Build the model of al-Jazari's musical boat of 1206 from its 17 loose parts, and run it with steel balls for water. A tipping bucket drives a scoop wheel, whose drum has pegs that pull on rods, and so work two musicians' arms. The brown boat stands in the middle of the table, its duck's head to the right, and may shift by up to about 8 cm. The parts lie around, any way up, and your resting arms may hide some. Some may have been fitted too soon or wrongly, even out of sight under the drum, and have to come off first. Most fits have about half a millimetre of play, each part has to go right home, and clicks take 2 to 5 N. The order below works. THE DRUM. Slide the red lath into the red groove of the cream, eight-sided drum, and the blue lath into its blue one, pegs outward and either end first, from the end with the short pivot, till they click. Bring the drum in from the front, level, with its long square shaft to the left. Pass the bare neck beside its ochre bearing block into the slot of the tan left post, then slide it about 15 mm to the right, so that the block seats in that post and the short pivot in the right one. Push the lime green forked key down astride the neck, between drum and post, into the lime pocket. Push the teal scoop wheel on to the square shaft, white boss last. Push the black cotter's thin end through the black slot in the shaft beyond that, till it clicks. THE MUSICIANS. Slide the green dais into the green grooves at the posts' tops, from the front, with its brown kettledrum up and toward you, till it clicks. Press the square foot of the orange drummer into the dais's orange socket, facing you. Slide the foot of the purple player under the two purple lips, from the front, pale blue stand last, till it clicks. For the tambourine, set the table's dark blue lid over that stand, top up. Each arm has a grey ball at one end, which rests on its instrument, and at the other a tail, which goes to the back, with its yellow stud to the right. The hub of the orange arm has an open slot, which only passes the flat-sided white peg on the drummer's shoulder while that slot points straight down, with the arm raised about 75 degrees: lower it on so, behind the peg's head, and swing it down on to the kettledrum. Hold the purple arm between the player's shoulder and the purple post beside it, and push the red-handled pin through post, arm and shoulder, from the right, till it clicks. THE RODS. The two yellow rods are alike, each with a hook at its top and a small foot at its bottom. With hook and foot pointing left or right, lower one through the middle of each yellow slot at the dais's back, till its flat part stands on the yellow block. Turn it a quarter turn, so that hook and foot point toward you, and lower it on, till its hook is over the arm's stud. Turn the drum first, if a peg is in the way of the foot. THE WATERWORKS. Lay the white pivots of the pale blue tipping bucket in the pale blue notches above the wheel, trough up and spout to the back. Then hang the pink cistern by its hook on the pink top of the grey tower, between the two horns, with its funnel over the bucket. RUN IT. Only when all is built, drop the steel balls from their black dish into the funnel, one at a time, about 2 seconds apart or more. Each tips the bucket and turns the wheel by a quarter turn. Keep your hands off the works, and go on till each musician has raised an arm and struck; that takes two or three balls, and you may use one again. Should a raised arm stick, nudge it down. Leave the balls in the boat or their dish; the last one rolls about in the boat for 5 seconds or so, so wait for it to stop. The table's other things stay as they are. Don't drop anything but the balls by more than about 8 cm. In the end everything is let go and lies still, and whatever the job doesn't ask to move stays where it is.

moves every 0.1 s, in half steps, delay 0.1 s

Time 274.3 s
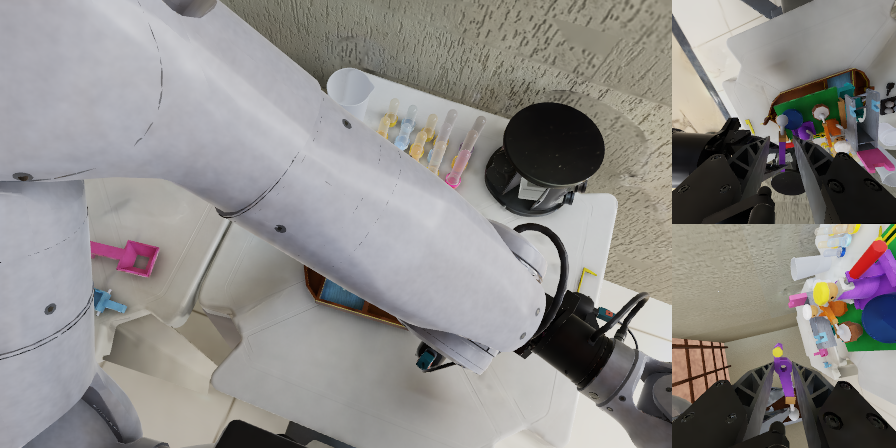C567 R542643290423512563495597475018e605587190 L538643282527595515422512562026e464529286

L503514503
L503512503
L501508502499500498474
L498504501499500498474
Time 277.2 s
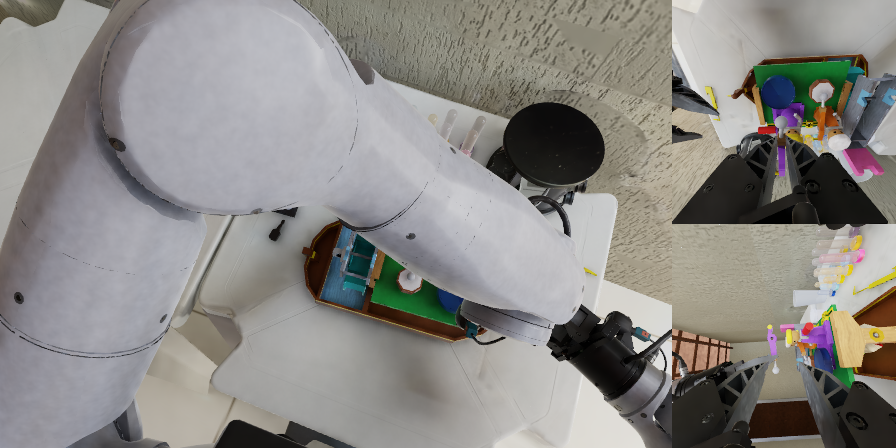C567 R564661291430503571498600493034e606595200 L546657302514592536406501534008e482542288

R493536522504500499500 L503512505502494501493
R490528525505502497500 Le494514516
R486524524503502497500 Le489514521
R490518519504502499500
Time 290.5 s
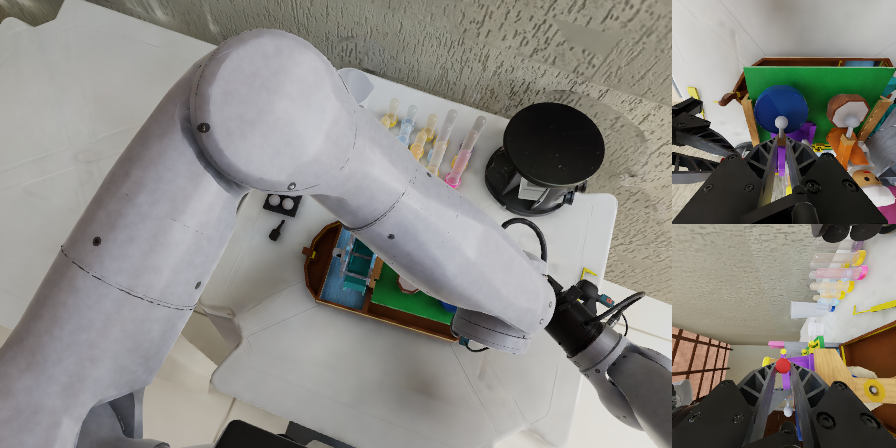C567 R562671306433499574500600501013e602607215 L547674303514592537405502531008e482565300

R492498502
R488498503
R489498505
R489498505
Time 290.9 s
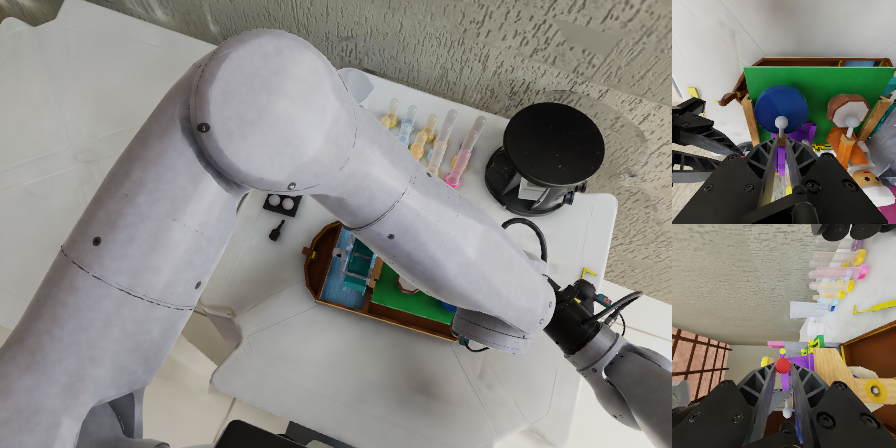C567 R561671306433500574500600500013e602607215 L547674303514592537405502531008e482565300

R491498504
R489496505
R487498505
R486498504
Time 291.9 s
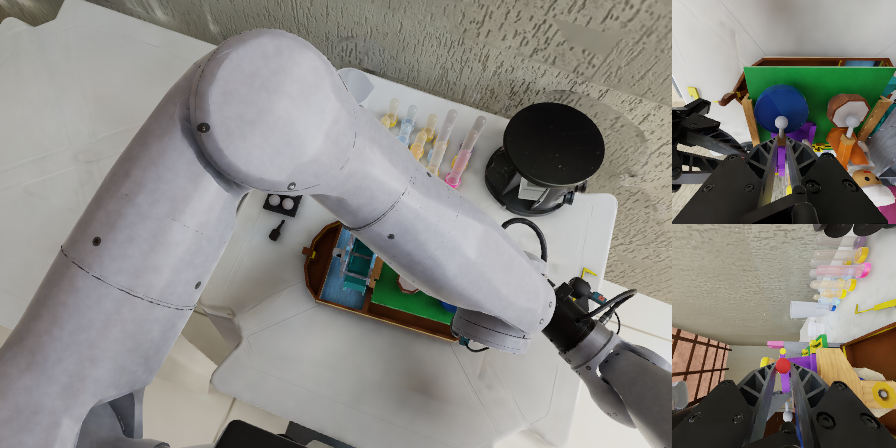C567 R560671307433500575500600501013e602607215 L547674303514592537405502531008e482565300

R496500501
hold
L500502500500500500514
L500502500500500500509
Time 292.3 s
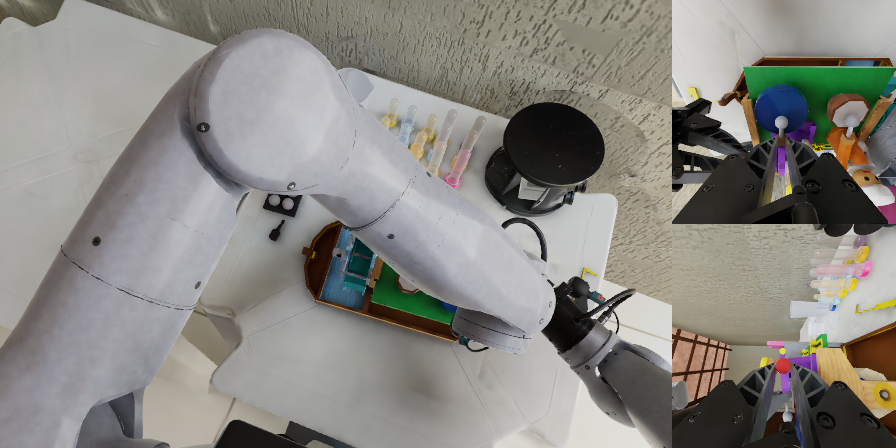C567 R559671307433500574500600501013e602607216 L547673303514592537405502531009e482565300

L500502500500500500505
hold
hold
hold
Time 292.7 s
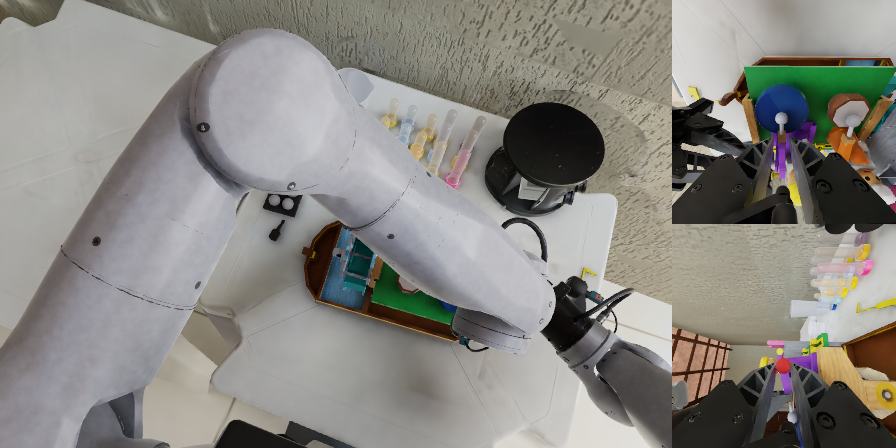C567 R559671307433499574500600501013e602607216 L547674303514592537405502531017e482565300

R498500501
R496500501
R492500502
R488500503
R492500502
R490500503
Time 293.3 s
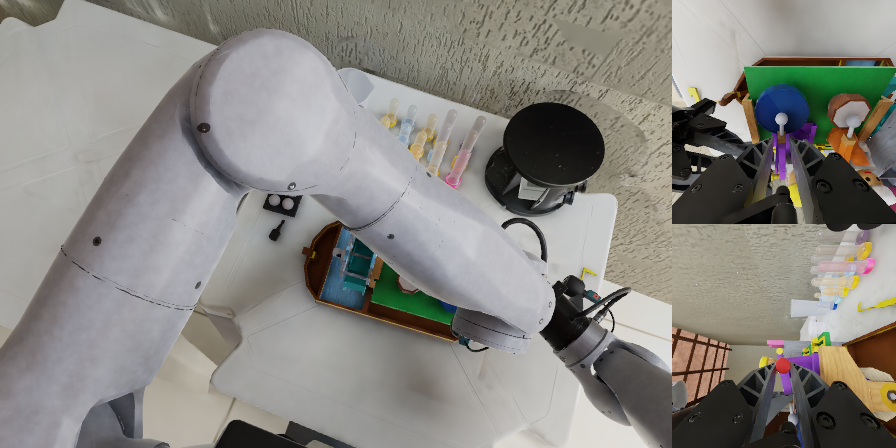C567 R558671308433500574500600501013e602607216 L547674303514592537405502531017e482565300

R488500503
R490500503
R492500500
R490500501
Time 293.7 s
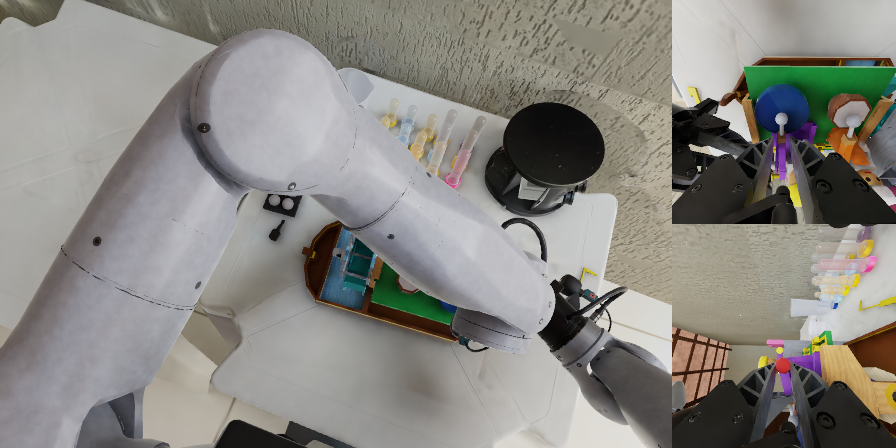C567 R556671308433500574500600501013e602608216 L547674303514592537405502531017e482565300

R488500501
R486500504
R485498504
R485498504
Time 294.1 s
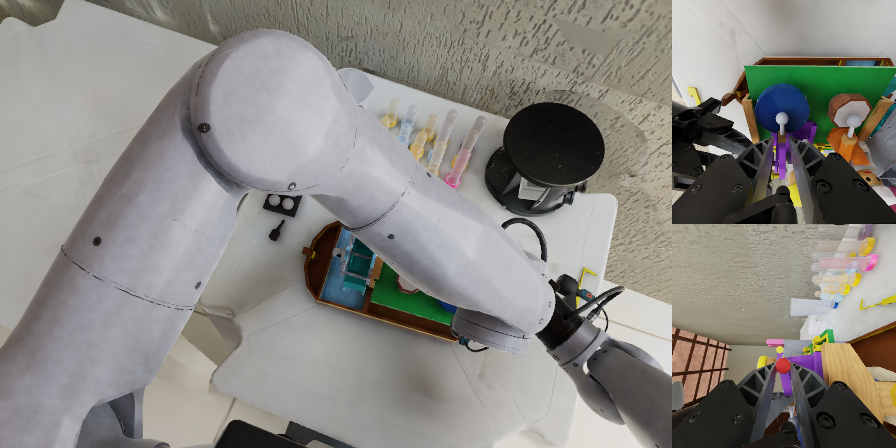C567 R555671308433500574500600501013e602608216 L547674303514592537405502531017e482565300

R490500503
R492500500
R492500500
R492500500
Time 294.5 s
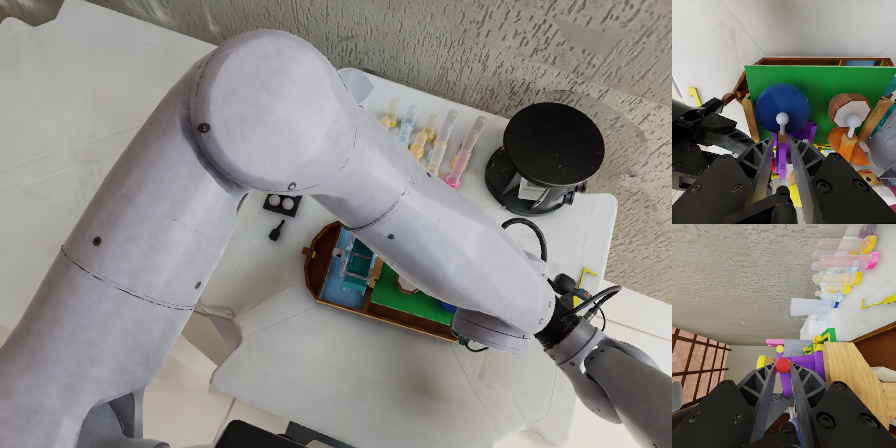C567 R554671309433500575500600501013e602608216 L547674303514592537405502531017e482564300

R492500500
R494498500
R494500500
R494500500
R494500500 L498498501
R494500500
R494500500 L496480493
R494500500 L494462485
R494500500 L495450483
R494500500 L494450483
R496500501500498500514 L492450486499484488500
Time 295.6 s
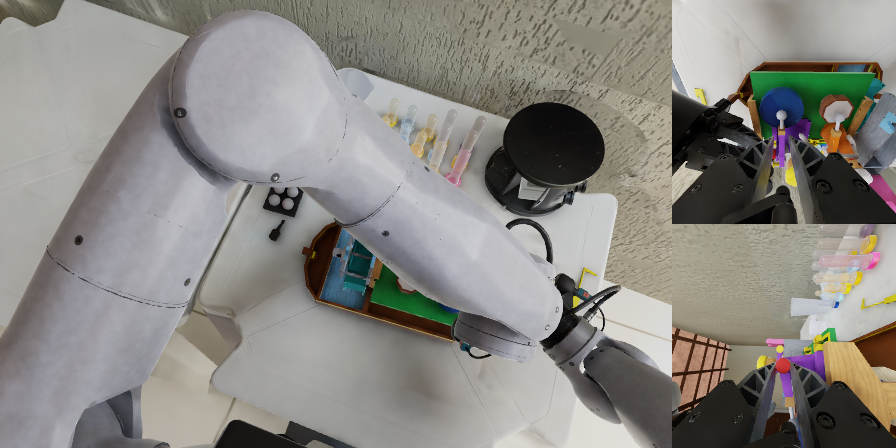C567 R554671309433500575500600501013e602608216 L546667300514592537405502531017e480561300

R500500500500500500509 L488450487495472481500
R513502486500500500505 L481454492493470479540
R532502471 L479456499492468477540
R542506462 L473464507490468478540
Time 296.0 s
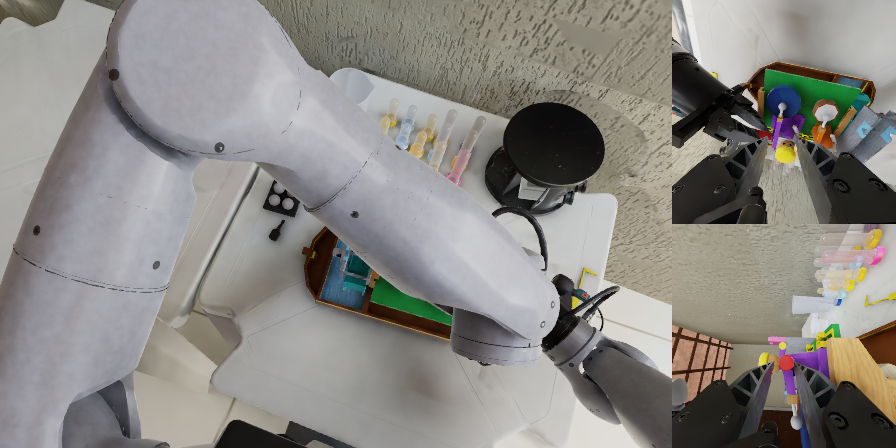C567 R554670307432498574499600501021e602608216 L543658298518591537402515511040e472557302

R544506464 L470468512490468478533
R535508468503492489500 L462474520488468478520
R528512472507484478500 L458478523488470478507
R526514481509482473509 L453482533488468478500
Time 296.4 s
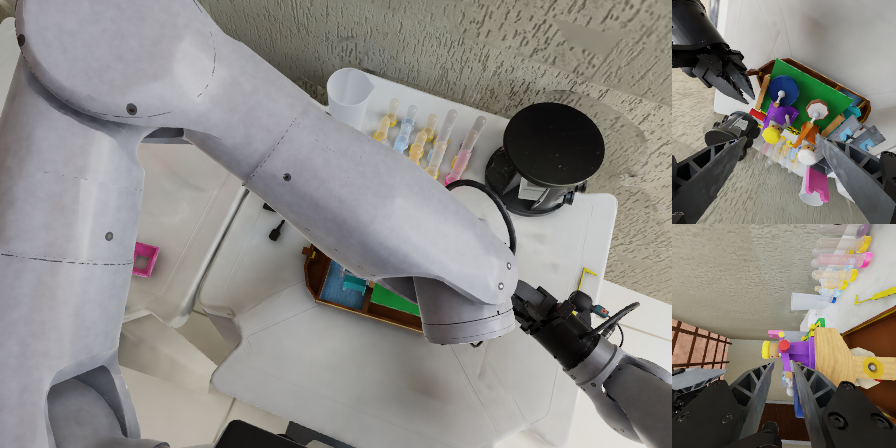C567 R558671300430499571502600502021e603606213 L537652301524590536405529490081e461558307

R524518481511480472509 L451486533486468479500
R525524483511480470505 L447490541486468479500
R524524488511480470500 L446494545487468481500e401520501
R519512495508490483500 L464498528491480488500e443504496
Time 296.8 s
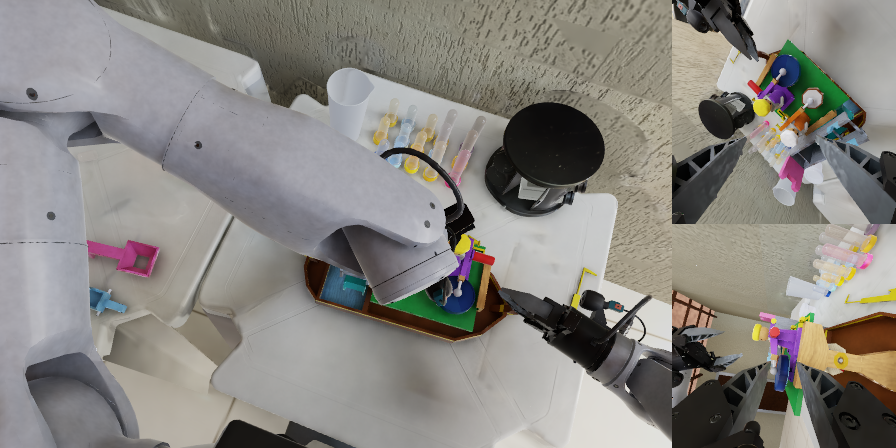C567 R562676295419511558522597513029e603605215 L527649310531589534417543464082e439563310

R522510498508492483500 L462498530493482489500
R528518495510486477500 L454496539490476484500
R529512499510490481500 L459500533491480488500
R530510505508490481500 L461502533491482488500
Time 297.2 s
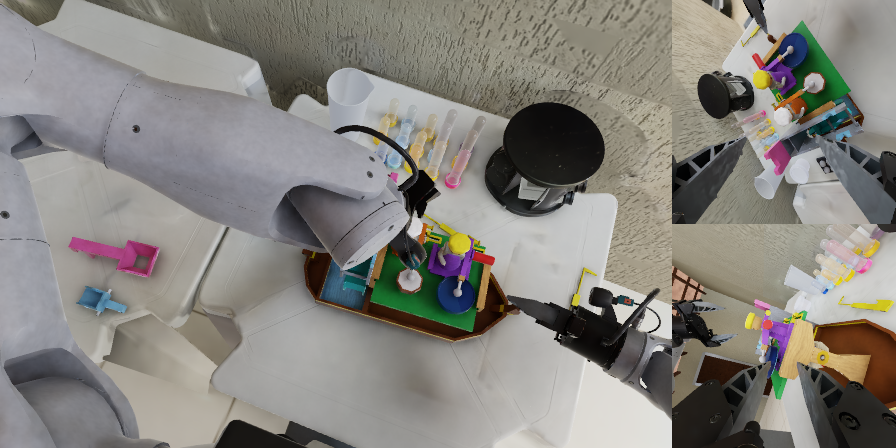C567 R566678294416518552533592522029e603605218 L518649317534588534428547449082e425566309

R534514506510488477500 L455500541488478485500
R534510512509492479500 L458502538488478487500
R533508514507490480500 L459502540491478488500
R538508517510488477500 L454502545488478485500e442510469
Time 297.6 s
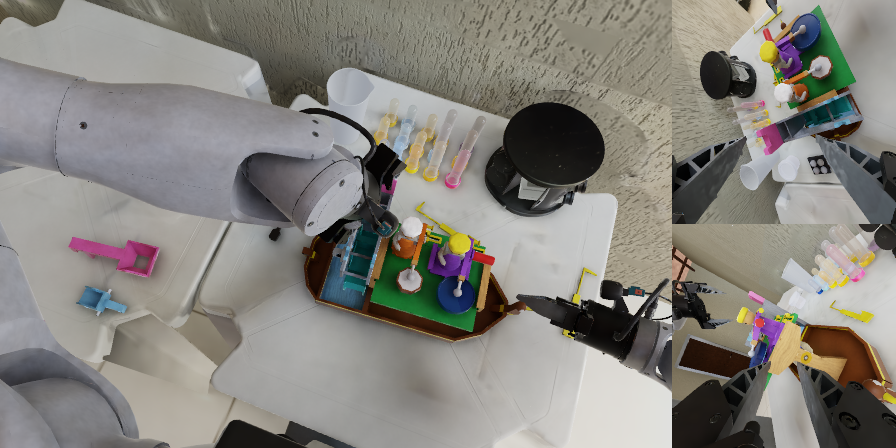C567 R571681294415527546544585530029e602605221 L510649325537587533441549436082e412570305

R535506522511490479500e494506516 L457500542488480487500e449506470
R529508525509490479500e492508519 L454500547491478488500
R529508532511492479500 L452502547488478487500
R526508530509492479500 L454504545488480487500
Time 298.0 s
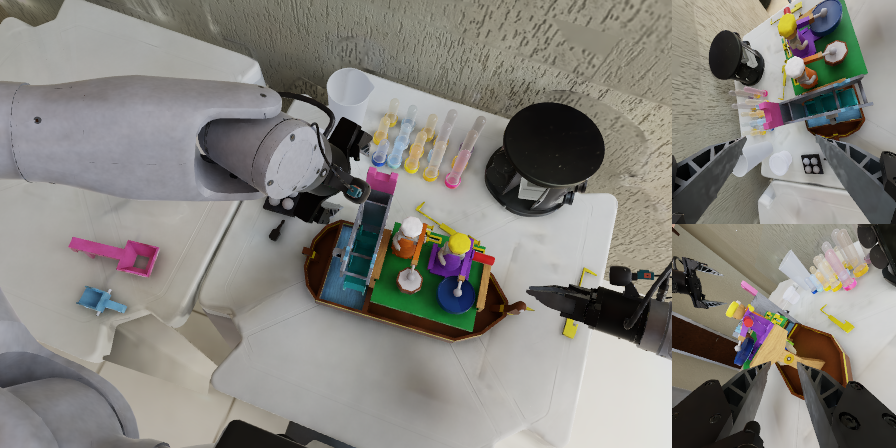C567 R576683298417537541553575540029e601605225 L502650334541586531456549425082e403573299

R522508536509490479500 L454502545488478487500
R517512541510490477500 L450502548488476485500
R512510538509492479500 L456502546490480486500
R506514540509490477500 L454502545488480487500
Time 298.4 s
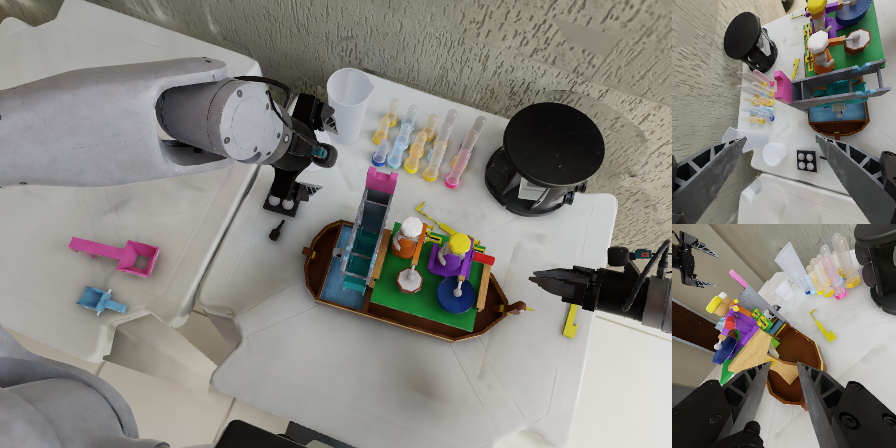C567 R579685305420547537560564548029e598606232 L492651343545584531472545415082e395576293

R501520545510488475500 L450502548486478485500
R497516542509490479500 L456502545487480489500
R490520542509490479500 L455500543487480489500
R487526547510490475500 L452498547486478485500
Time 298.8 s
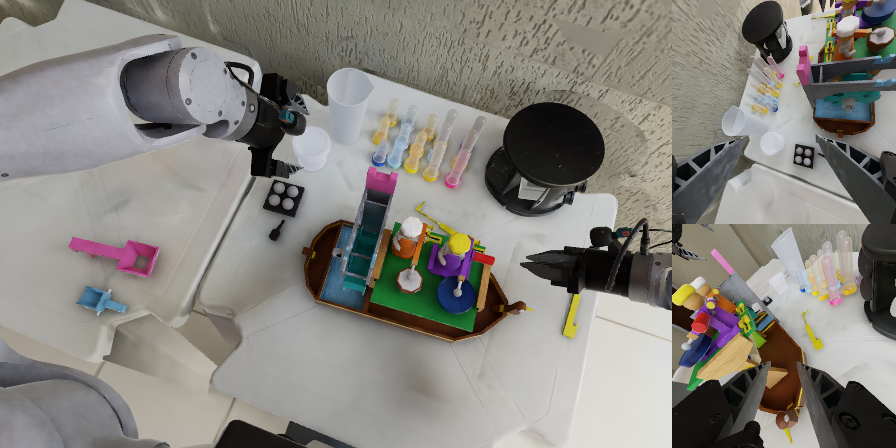C567 R579690313426557534565550557029e595606238 L483651352548583529489539408082e391578290

R486520541507492480500 L457500542489480488500
R477524539507490480500 L457498540486480487500
R472534544509488473500 L454496545483476484500
R474524534507490480500 L459498540489480488500
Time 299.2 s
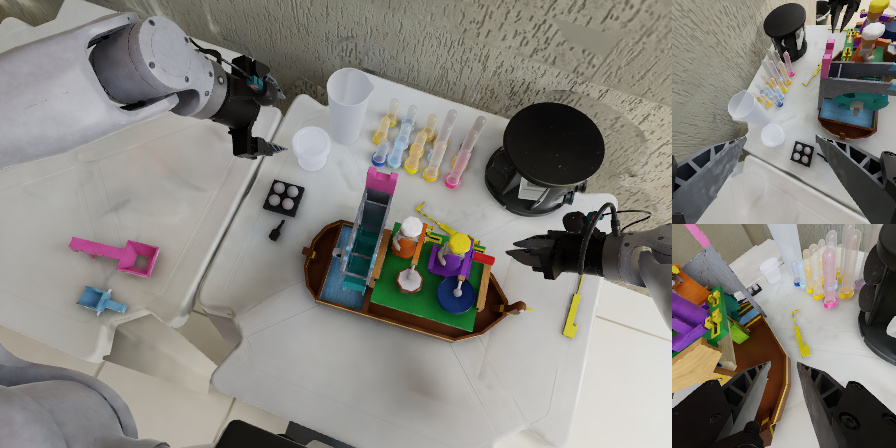C567 R575696321434568533569535564029e592606244 L475651360552581528506529404082e390579288

R471524532507488480500 L463496534487482489500
R474534536508488473500 L460492537484480486500
R470524528506490482500 L467492533489484488500
R474520521506490484500 L487496514495494495500
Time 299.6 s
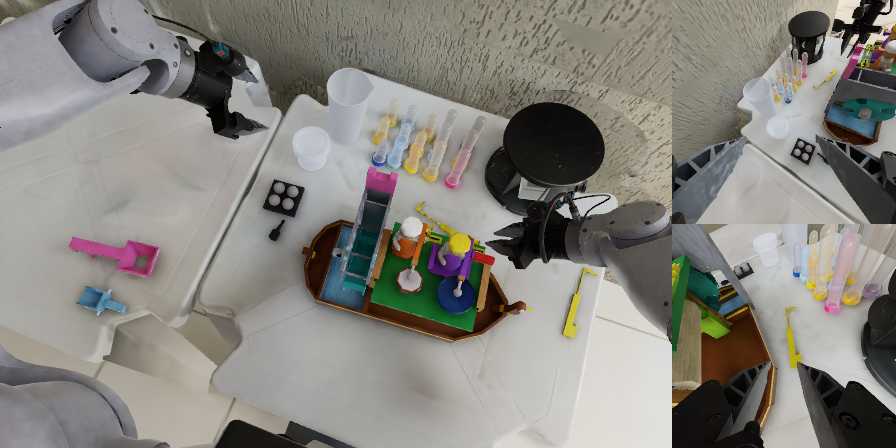C567 R570702328443576532568522570029e589606249 L467651367554579527521519404082e389579288

R485524521507492480500
R478520518506492484500 L504496499
R485514514503494489500 L504496499
R492514510503494487500 L504498499
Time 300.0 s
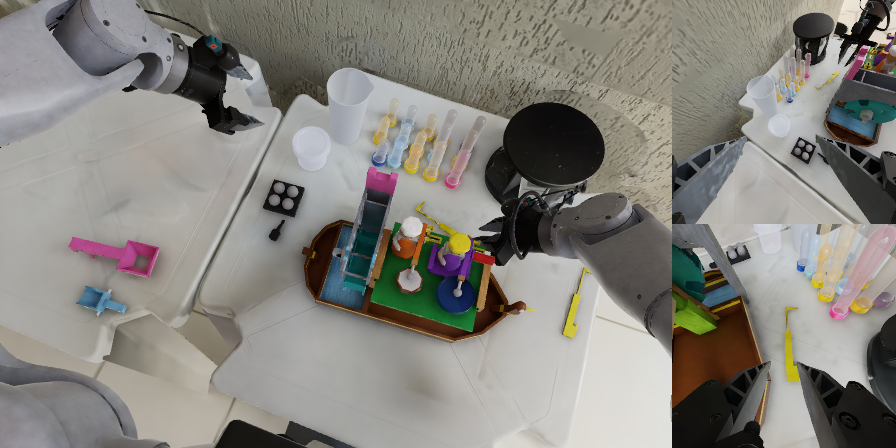C567 R565707332451581532565510575029e586605252 L465651369555579527524516404082e390579288

R498512509503496487500
R496508507501496489500
R500508506502496491500
R498506507502496493500
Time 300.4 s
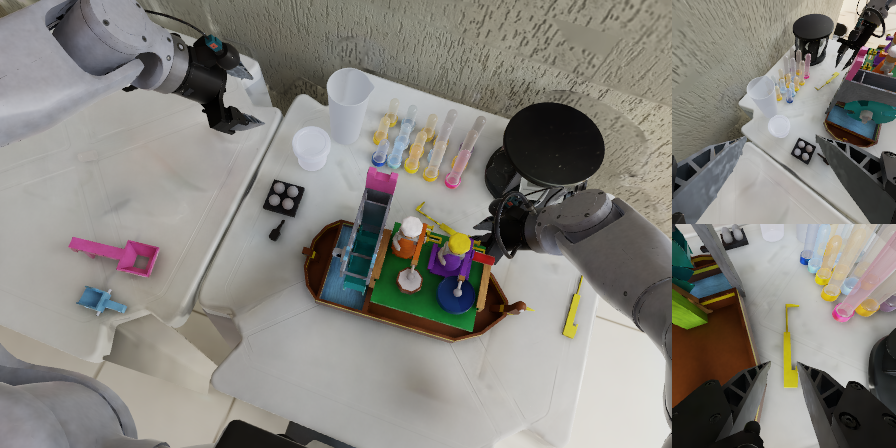C567 R563709333456584532563504577029e584605254 L465650369555579527524516404082e390579288

R499508504502498491500
R499508504504498491500
R499506504502498493500
R503502503
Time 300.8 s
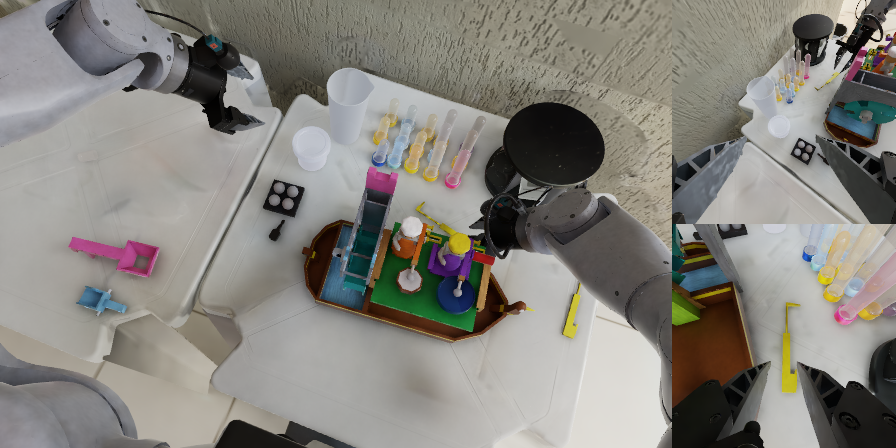C567 R562711334460586532561499579029e584605255 L465650369555579527524516404082e390579288

R505500503
R509498502
R509498502
R507498502
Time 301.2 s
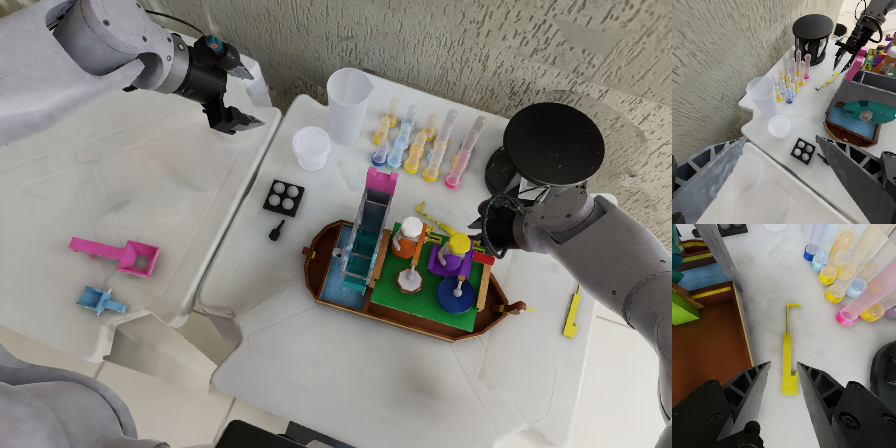C567 R561711334460586532561499579029e583605255 L465650368555579527524516404082e390579288

R506500500
R506500500
hold
hold
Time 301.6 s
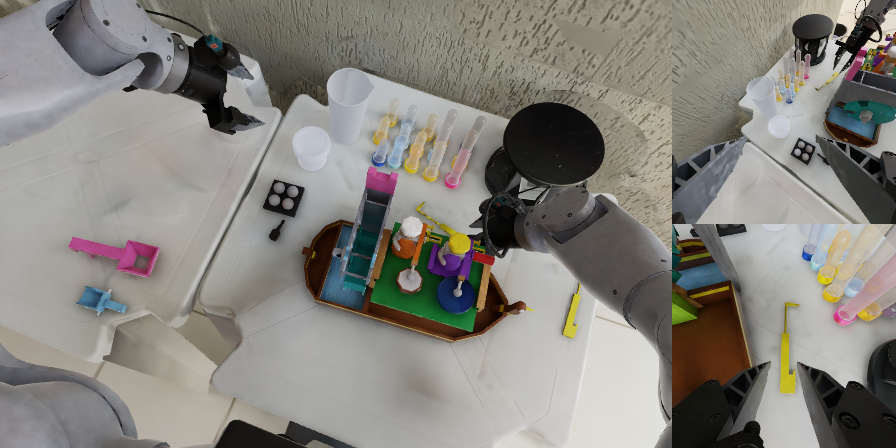C567 R562711335461586532561498579029e583605255 L465650368555579527524516404082e390579288

hold
R495516505
R488528509
R478532510
R479518507
R483514506
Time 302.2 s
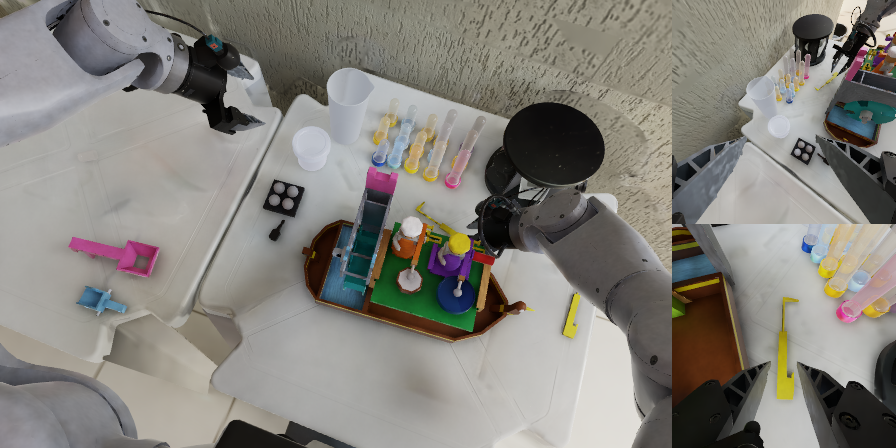C567 R562716336462587532561498579029e579609257 L465650368555579527524516404082e390579288

R486514508
R483514506
R487508505
R487506505
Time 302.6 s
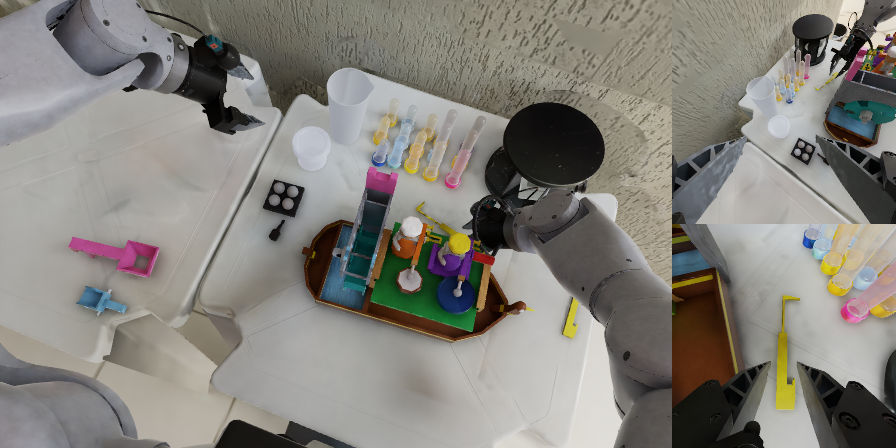C567 R561718337462587532562498579029e576612258 L465650368555579527524516404082e390579288

R489508505
R487508505
R487508505
R485508506
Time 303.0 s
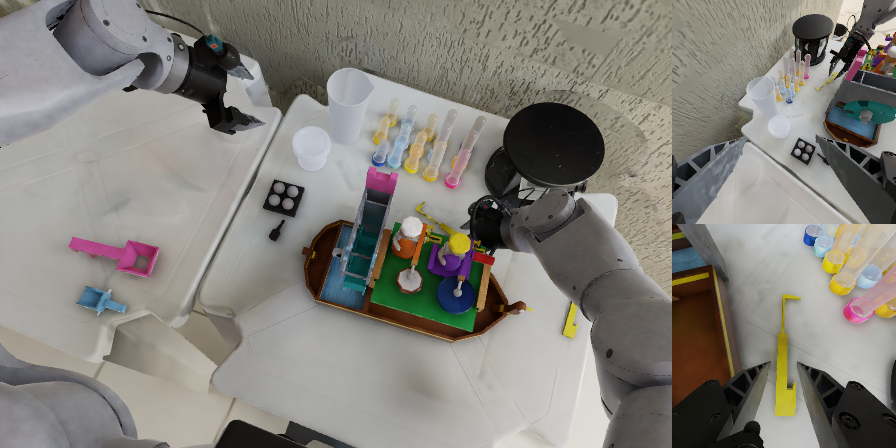C567 R560720337462587532561498579029e573614259 L465650368555579527524516404082e390579288

R486506504
R488502503501498502471
R492500502501498502471
R492500502501500502485
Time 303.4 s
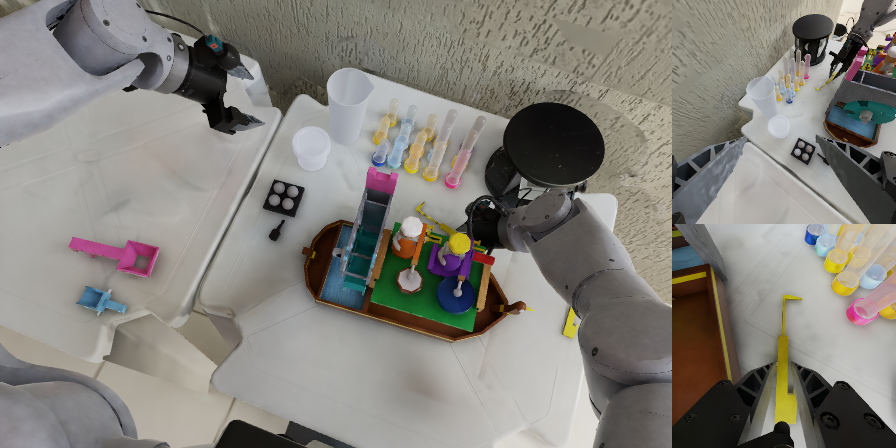C567 R559721338461587532561498579016e571615259 L465650368555579527524516404082e390579288

R492500502501500502490
R492500502501500502490
R494500502500500500490
R494500500
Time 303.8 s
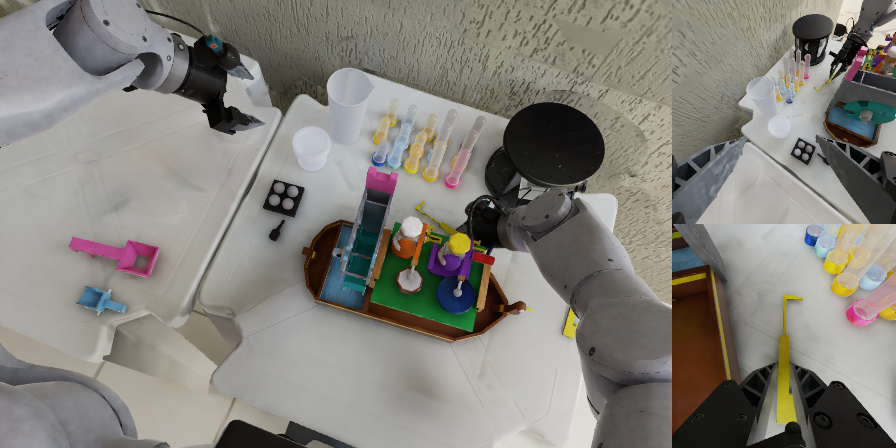C567 R559721338461586532561498579011e571616259 L465650368555579527524516404082e390579288

R496500499
hold
R504500499
R504500501
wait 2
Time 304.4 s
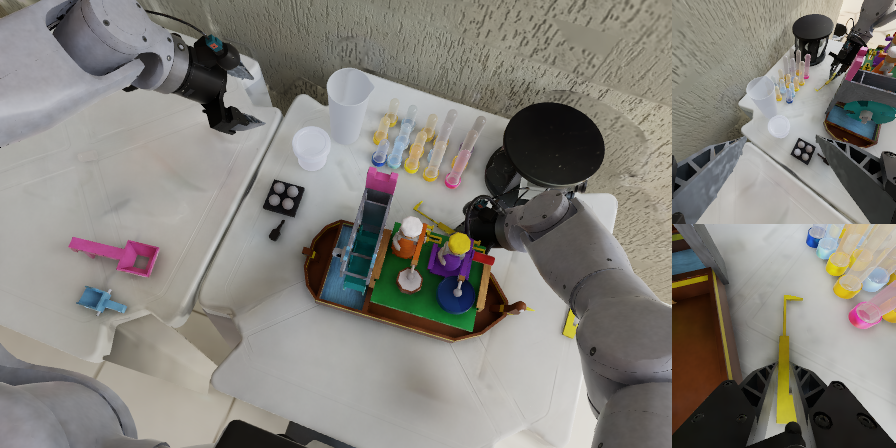C567 R558721338461586532561498579011e571615259 L465650368555579527524516404082e390579288

hold
hold
R499480498
R500462500
R505444503 L503496495511512501500
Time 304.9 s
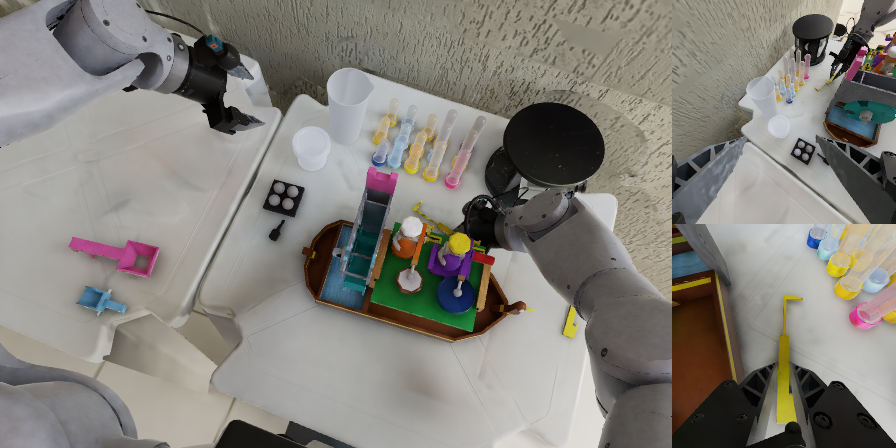C567 R557720338461586532561499579011e572614259 L465650368555579527524516404082e390579288

R507442502502498501490 L505494488521526501500
R505438503504496501490 L504494484523528500460
R507436502504496501490 L502496485521528503460
R505432503 L505494486521530503460
